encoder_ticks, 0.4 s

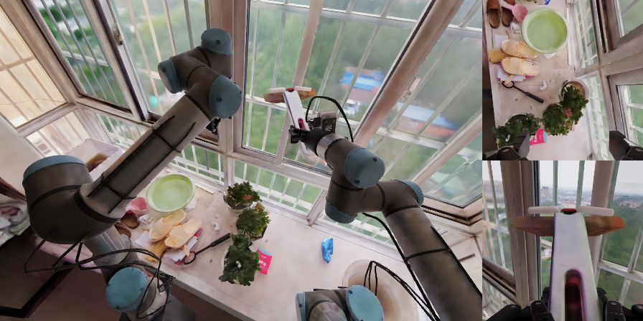R joints 98 -118 115 -155 -84 -185, 448 -155 1001, 90 23 -37, 26 -96 4, 51. L joints 44 -84 57 -70 -82 71, 487 119 959, 18 1 -98, 88 -46 15, 88. Camera -112 27 1431, 67 2 -74, 6 -100 3
3161,702,3359,283,1094,-55,51,2546,1094,2700,1252,1115,2861,88

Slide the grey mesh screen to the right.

3158,693,3328,310,1048,-33,11,2552,1088,2736,1189,1093,2813,87
